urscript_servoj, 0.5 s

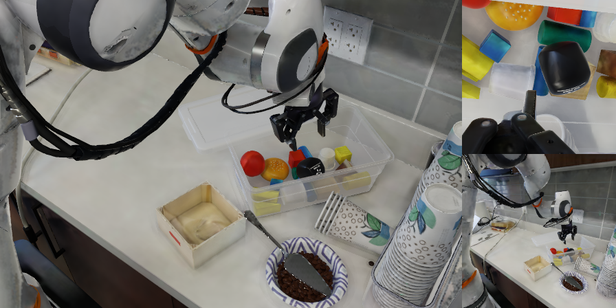R joints -24 20 17 -121 -21 148 123, 618 -84 151, 16 -9 -98, 88 -43 18, 65. Camera -32 -404 797, 56 45 -70, 63 -78 0
servoj([-0.4224, 0.3513, 0.2894, -2.1073, -0.3620, 2.5908, 2.1523])
rq_move(68)

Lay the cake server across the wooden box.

servoj([-0.7111, 0.0692, 0.3891, -2.4465, 0.1810, 2.5318, 1.2940])
rq_move(128)
